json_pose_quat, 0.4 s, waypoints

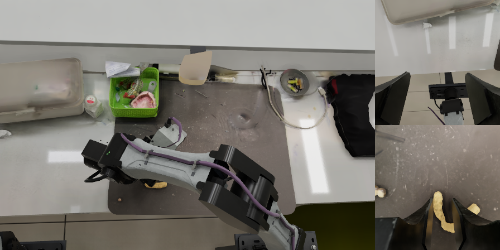R 214 -5 21, 39 -42 -82, -70 -72 3, 27. L 271 352 297, 42 -3 -91, -8 -100 -1, 81. Camera 0 0 853, 37 -11 -92, -4 -99 10
{"right": {"position": [0.214, -0.005, 0.021], "rotation": [0.126, 0.886, -0.355, 0.270], "gripper": 0.027}, "left": {"position": [0.271, 0.352, 0.297], "rotation": [0.006, 0.976, -0.040, 0.214], "gripper": 0.081}}

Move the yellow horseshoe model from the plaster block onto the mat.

{"right": {"position": [0.215, -0.014, 0.059], "rotation": [0.113, 0.891, -0.355, 0.259], "gripper": 0.028}, "left": {"position": [0.270, 0.337, 0.259], "rotation": [0.005, 0.954, -0.239, 0.179], "gripper": 0.068}}
